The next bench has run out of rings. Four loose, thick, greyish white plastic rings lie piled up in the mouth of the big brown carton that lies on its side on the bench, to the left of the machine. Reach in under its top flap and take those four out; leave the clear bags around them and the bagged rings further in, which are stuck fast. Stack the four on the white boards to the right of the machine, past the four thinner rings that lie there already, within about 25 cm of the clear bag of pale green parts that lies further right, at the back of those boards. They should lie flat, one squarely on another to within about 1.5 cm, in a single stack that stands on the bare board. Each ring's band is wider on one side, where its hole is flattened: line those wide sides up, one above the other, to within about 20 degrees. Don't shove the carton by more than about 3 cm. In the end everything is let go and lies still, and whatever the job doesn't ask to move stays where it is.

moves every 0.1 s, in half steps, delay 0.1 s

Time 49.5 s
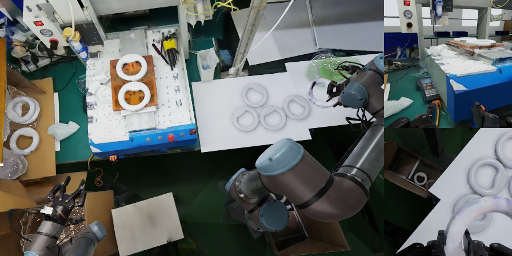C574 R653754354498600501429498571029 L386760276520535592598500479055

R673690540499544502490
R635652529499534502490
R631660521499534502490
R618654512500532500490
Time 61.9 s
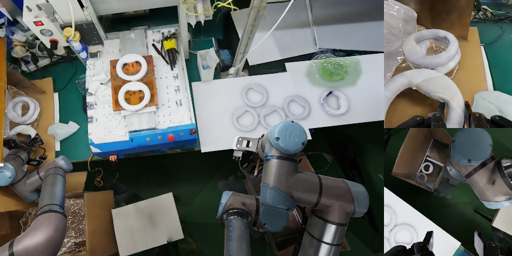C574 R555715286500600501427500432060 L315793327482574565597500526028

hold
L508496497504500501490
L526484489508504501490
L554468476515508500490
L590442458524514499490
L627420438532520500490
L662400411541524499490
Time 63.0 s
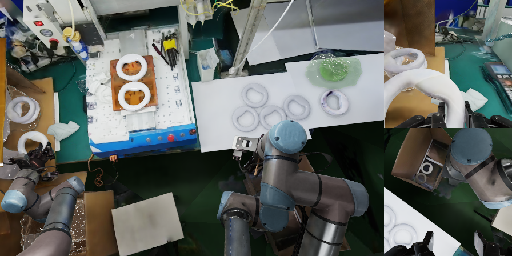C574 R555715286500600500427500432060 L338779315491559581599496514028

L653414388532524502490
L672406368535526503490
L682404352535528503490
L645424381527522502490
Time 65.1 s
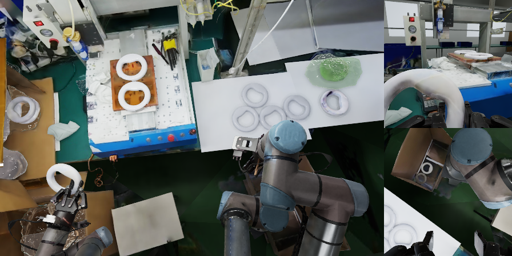C574 R555715286500600500427500432060 L392752273516527595599500484028

L577498584489524502490
L605498604486532503490
L636496620483538506490
L668492630480546507490
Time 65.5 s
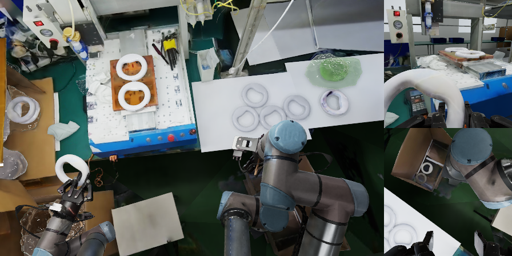C574 R555715286500600500427500432060 L400752281524531592597499475028

L701488633479550511490
L735482629476556512490
L691484594481544510490
L715480582480548514490
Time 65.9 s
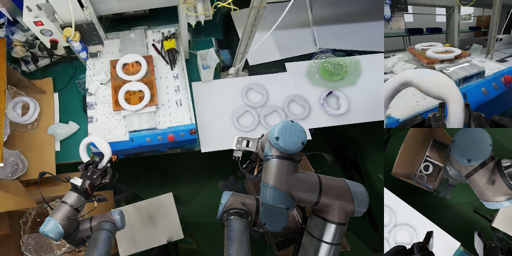C574 R555715286500600500427500432060 L422751297540540582590500456028

L739474566481552516490
L694478548484542513490
L728472533483548515490
L755466514482554519490
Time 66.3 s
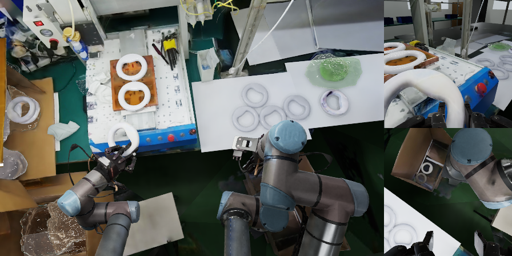C574 R555715286500600500427500432060 L448749306553549569580500440028

L708470506485544516490
L738464486485552518490
L755456458485556522490
L707464461489546517490
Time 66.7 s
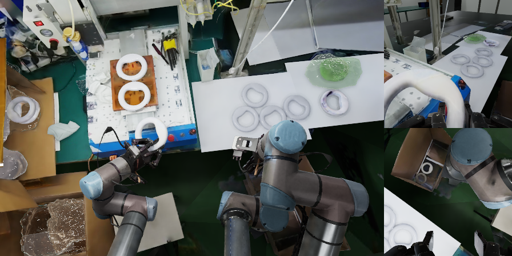C574 R555715286500600500427500432060 L475745307562557554566500425028

L725456436488552521490
L733450411489554523490
L683458421491544518490
L693452397492548520490
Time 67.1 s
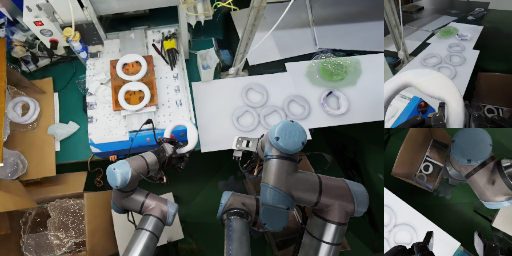C574 R555715286500600500427500432060 L502741300566565537548501412028

L690448377493552523490
L694444355492556525490
L685440340494558526490
L666442335495554524490
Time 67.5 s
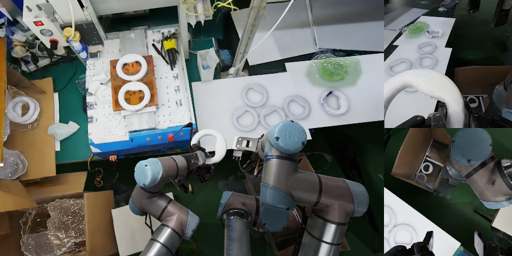C574 R555715286500600500427500432060 L526735287566572520529501404028

L639444342498550523490
L611452359499544519490
L585460383499536514490
L558470413500526511490
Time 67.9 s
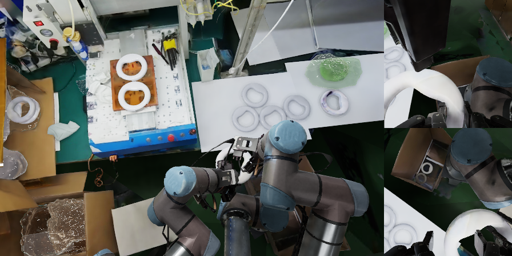C574 R555715286500600500427500432060 L542729270562578507510501400028

L535480443500516506490
L519488467500510504490
L511492483
L506494491
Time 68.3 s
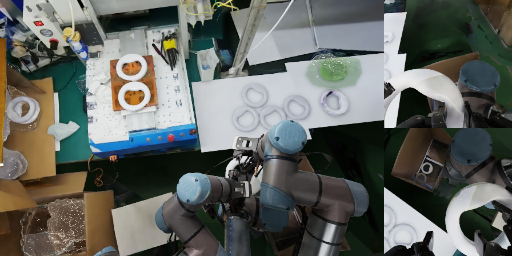C574 R555715286500600500427500432060 L549726260559581500499501400028

L503496497
hold
hold
hold
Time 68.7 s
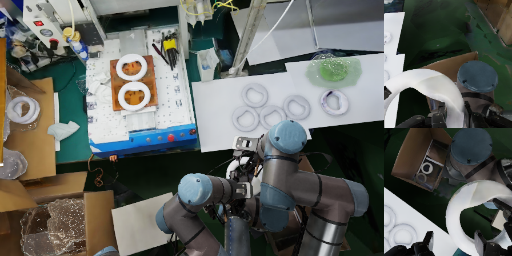C574 R555715286500600500427500432060 L549725259559581499498501400028

hold
L497492503
L493484508
L489478513
L485472516
L485468518
L483466517
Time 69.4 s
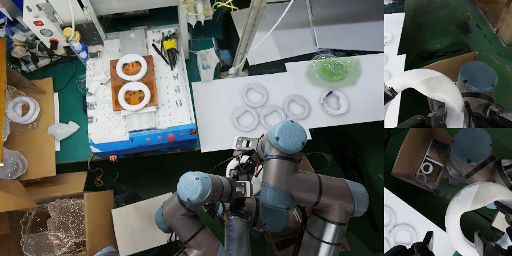C574 R555715286500600500427500432060 L548723261558581499498501400028

L485464516
L486464514
L489462511
L493462508
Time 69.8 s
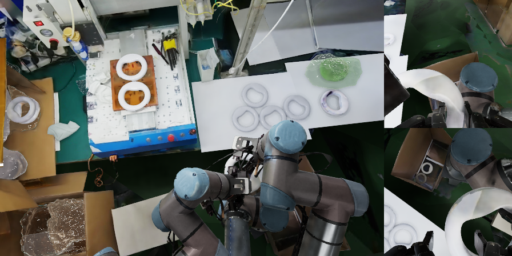C574 R555715286500600500427500432060 L547719262558581499498501400028

L494464504
L497468503
R500500500500500500460 L497478501
R500500500500500500460 L497486501
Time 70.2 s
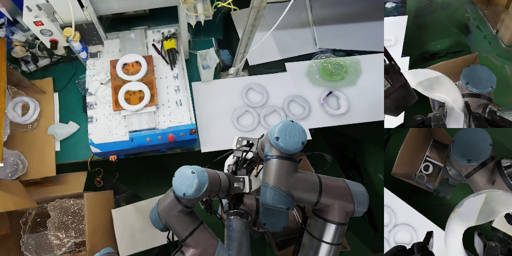C574 R555715286500600500427500432060 L546715263558581499498501400028

R500500500500500500460 L497492501
L497496501
R500500500500500500460 L497496501
R500500500500500500465 L500498500
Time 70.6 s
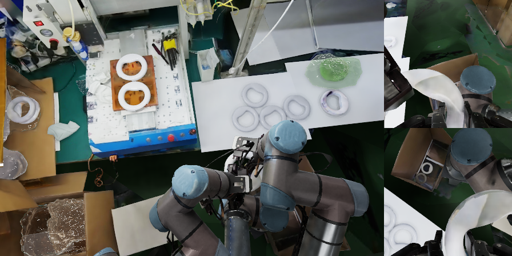C574 R555715286500600500427500432031 L546714263558581499498501400028

R500500500500500500473 L500498500498498499528
R500500500500500500473 L500498500498498499528
R500500500500500500473 L498494499498498499528
L496490500500500500528
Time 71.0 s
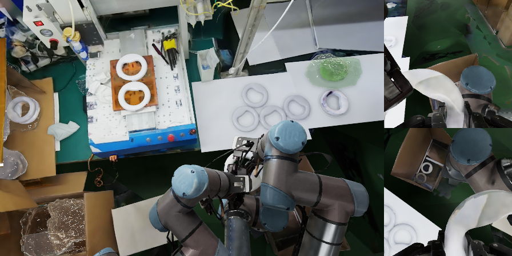C574 R555715286500600500427500432028 L546713263559581499498500400031

R504500500 L492482499500500500521
R509500499 L487476499500500500505
R511500500 L485468500
R513500499 L483464500
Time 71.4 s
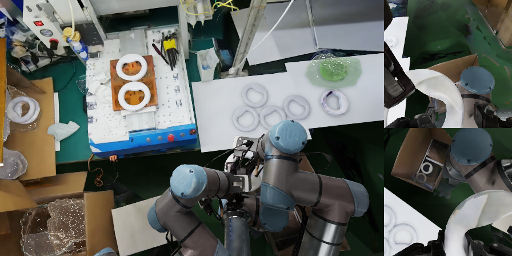C574 R555715286500600500427500432028 L545711263559581499498500400056

R511500498 L486470499
R511500498 L487472499
R510502497 L487474499
R509502499 L487476499
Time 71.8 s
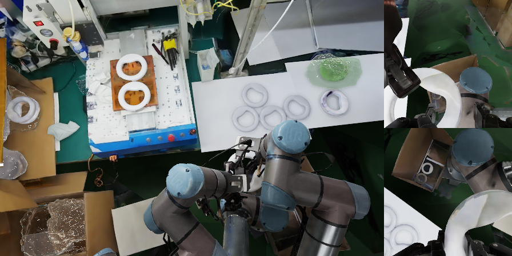C574 R557715286500600500427500432028 L543708263559581499498500400056

R509502499 L487476499
R509502499 L489476500
R509502499 L489476500
R507502498 L490478498
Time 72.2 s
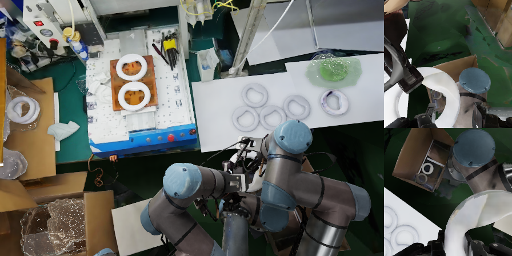C574 R558715286500600500427500432028 L542705263559581499498500400056

R507502498 L492480499
R505502498 L492484499
R505502498 L494486500
R505502498 L494486500
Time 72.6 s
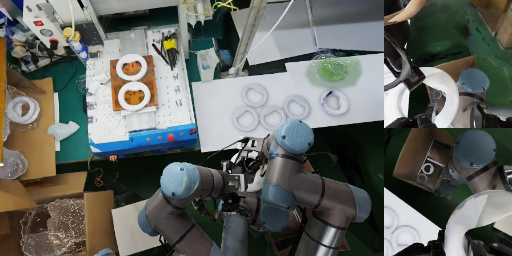C574 R558715286500600500427500432028 L541702263559581499498500400056

R505502498 L494488500
R505500498 L494488500
R504500500 L496490500
R503500499 L496492500
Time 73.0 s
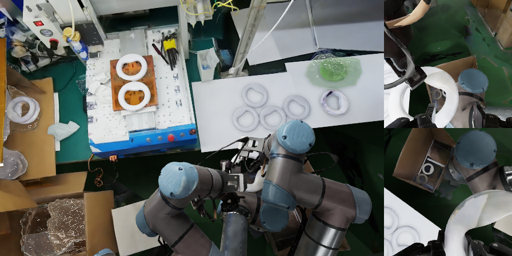C574 R559715286500600500427500432028 L540701263559581499498500400056

R503500499 L496492500
R503500499 L496492499
L496494499
R503500499 L496494499
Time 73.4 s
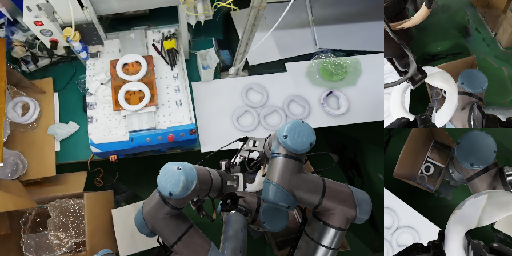C574 R559715286500600500427500432028 L539699263559581499498500400056

R503500499 L497494501
R503500499 L497494501
R503500499 L497492501
R503500499 L496494500
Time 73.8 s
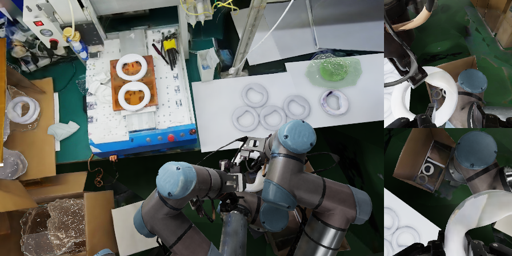C574 R560715286500600500427500432028 L539698263559581499498500400056

R503500499 L496494499
R503500499 L496494499
R503500499 L498494499
hold
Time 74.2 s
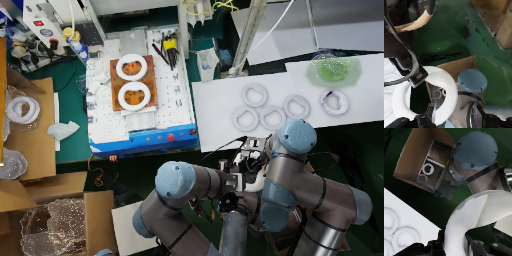C574 R560715286500600500427500432028 L538698263559581499498500400056

hold
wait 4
L498504506
L493510517501496498500
L485520537501490496500
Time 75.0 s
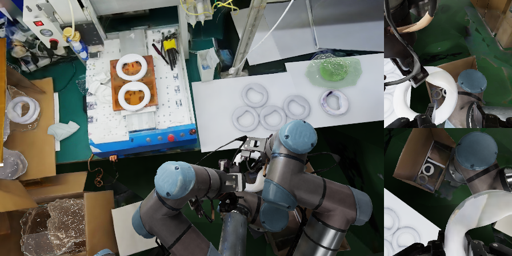C574 R560715286500600500427500432028 L538697263559581499498500400056

L475534563500484494500
L461550590501476492500
L445564614502470490500
L423576635503464486500
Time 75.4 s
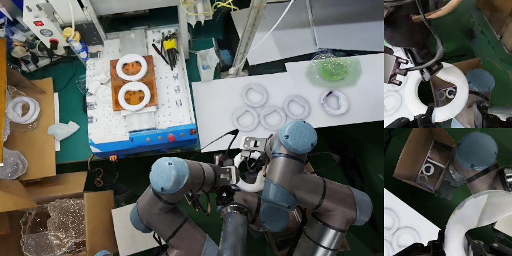C574 R560715286500600500427500432028 L536700270561579503504501400056

L400588652504458484500
L374598663505452483500
L346608667505448481500
L317614665508444480500
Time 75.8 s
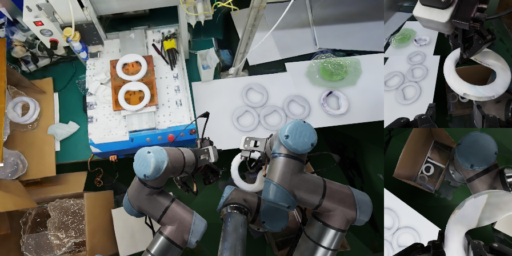C574 R560715286500600500427500432028 L527708285564576513518502402056

L351590622507456483500
L329594613508454484500
L307598603509452482500
L271608597512446481500
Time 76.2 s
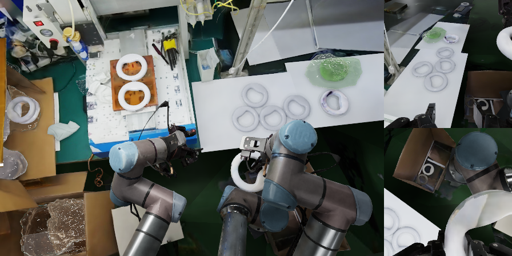C574 R560715286500600500427500432028 L505721305565569531541503409056

L313588573510456485500
L291590558511452483500
L273592538513450484500
L243598520515446482500
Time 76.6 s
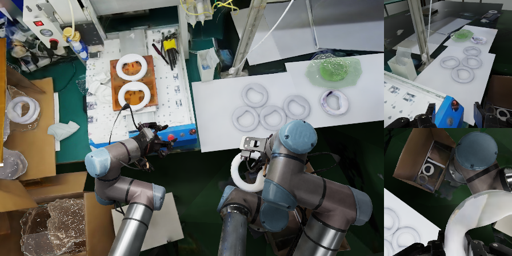C574 R560715286500600500427500432028 L480732315562563547559503419056

L292578509512456485500
L283578488514454486500
L279578467514454486500
L263578446516450487500
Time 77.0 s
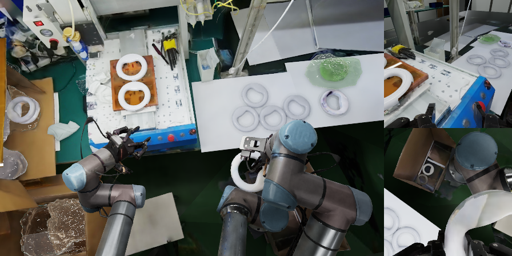C574 R560715286500600500427500432028 L456741317555557561573503431056

L314562449513460490500
L314558431514458491500
L320554417514458491500
L316554400516456491500
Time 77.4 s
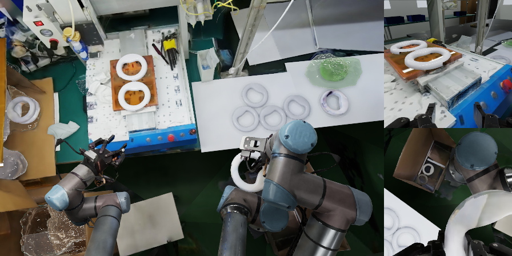C574 R560715286500600500427500432028 L428750311544549575585503448056

L321550387516456491500
L335544379516458491500
L356536379516462493500
L381530387515466495500
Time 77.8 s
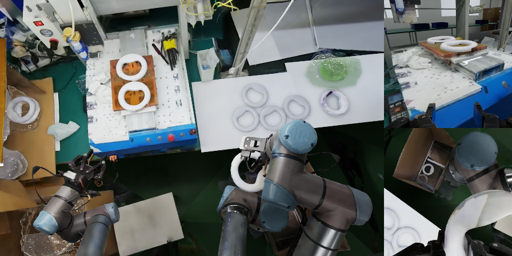C574 R560715286500600500427500432028 L406756299531542585593503465056

L404524400512472496500
L427518418510478497500
L451512440507484498500
L470508460503490499500
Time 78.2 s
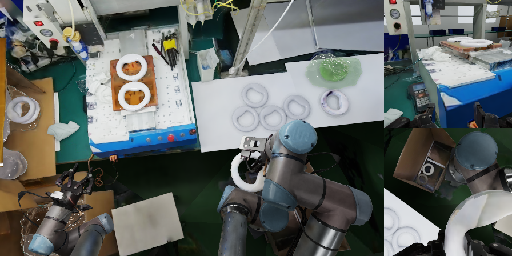C574 R560715286500600500427500432028 L393759286521537591597503477056

L483506476503494499500
L492504488
L496504494
L499504497
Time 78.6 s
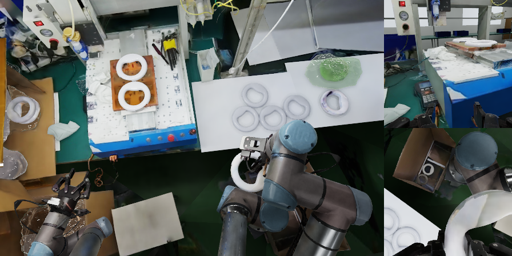C574 R560715286500600500427500432028 L390759283518535592598503480056

L501504498
hold
hold
hold
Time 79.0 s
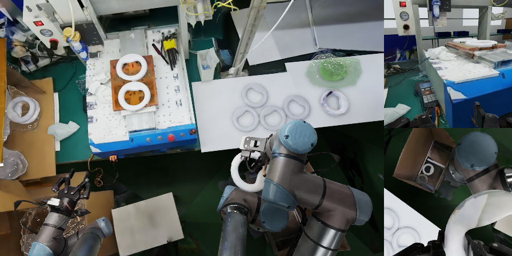C574 R560715286500600500427500432028 L390759283518535592598503480056

R504500506
R515496527500498500490
R530490559498496499490
R553484600500492500490
R579480643500490500490
R609484682500486500490
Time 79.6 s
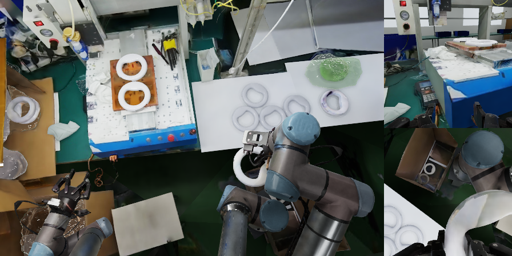C574 R563714292500600500428499430028 L390760282518535592598503480056

R641494716500484500490
R618498675500486500490
R645514694500484500490
R675534710500484500490
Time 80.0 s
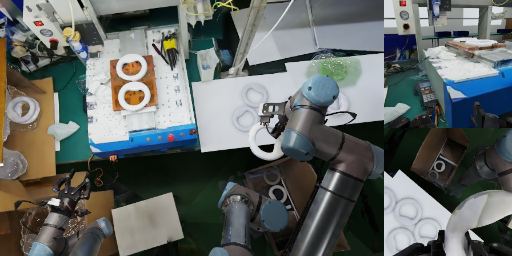C574 R577713315499600499432499426028 L390760283518535592598503480056

R646532671500486500490
R681556691500484500490
R637546639501488498490
R677572662501486498490
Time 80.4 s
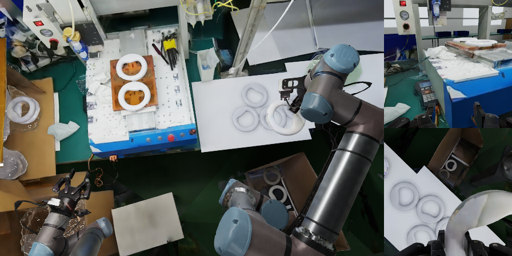C574 R596717337499600499437499422028 L390760283518535592598503480056

R716604679500484500490
R683592647500486500490
R718624656500484500490
R663598611500488500490
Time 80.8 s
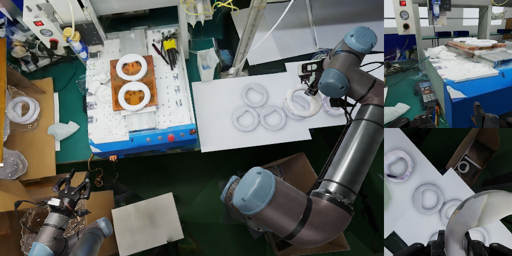C574 R617727357499600499442499418028 L390760283518535592598503480056

R697630618500486500490
R650602584500488500490
R687638593500486500490
R711670591500484500490
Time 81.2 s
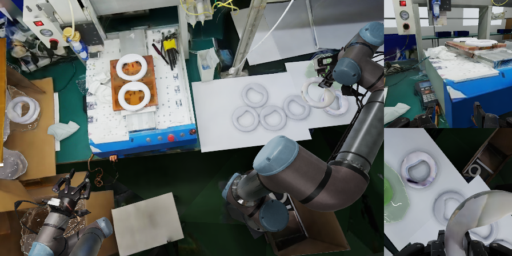C574 R639741371499600499447499415028 L390760283518535592598503480056

R675642573500488500490
R690668568500486500490
R689680555500486500490
R650644539500490500490
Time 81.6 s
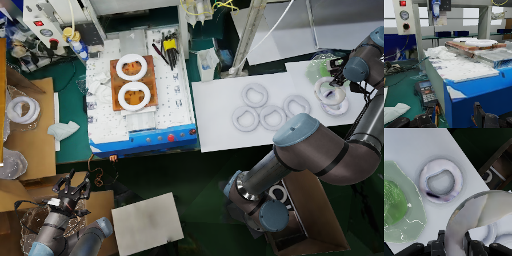C574 R661760380499600499452498412028 L390760283518535592598503480056

R647650530500490500490
R636644521500490500490
R621634515500490500490
R597608510500492500490
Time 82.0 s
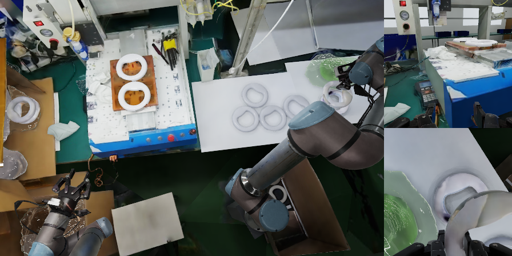C574 R679778385499600499456498410028 L390760283518535592598503480056

R567574505
R540544503
R523522501
R513510501
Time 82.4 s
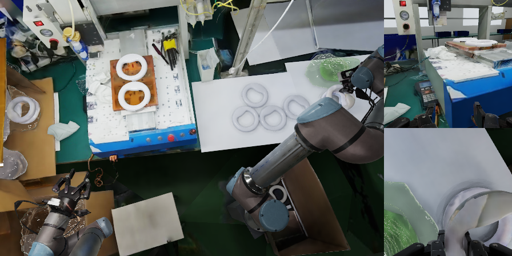C574 R688789386498600499459498409028 L390760283518535592598503480056

R507504498
hold
hold
R498494499
